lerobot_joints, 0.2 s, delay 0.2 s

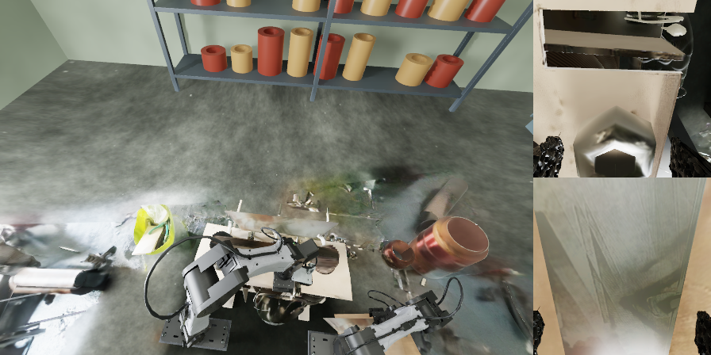R joints -65 193 101 2 1 20, 130 -524 -423, -4 0 -100, -99 -9 4, 92. L joints -55 108 66 -50 0 33, 185 -30 20, -1 1 -100, -100 -3 1, 67. Camera -41 27 889, 62 4 -79, 10 -99 3
{"right_j1.pos": -64.6, "right_j2.pos": 193.2, "right_j3.pos": 100.8, "right_j4.pos": 1.5, "right_j5.pos": 1.4, "right_j6.pos": 19.8, "right_grip.pos": 98, "left_j1.pos": -54.6, "left_j2.pos": 107.6, "left_j3.pos": 66.5, "left_j4.pos": -49.5, "left_j5.pos": 0.1, "left_j6.pos": 33.5, "left_grip.pos": 71}

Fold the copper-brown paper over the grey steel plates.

{"right_j1.pos": -68.1, "right_j2.pos": 185.7, "right_j3.pos": 90.8, "right_j4.pos": 4.0, "right_j5.pos": 1.2, "right_j6.pos": 16.2, "right_grip.pos": 90, "left_j1.pos": -54.3, "left_j2.pos": 103.4, "left_j3.pos": 71.6, "left_j4.pos": -59.1, "left_j5.pos": -0.4, "left_j6.pos": 33.1, "left_grip.pos": 72}
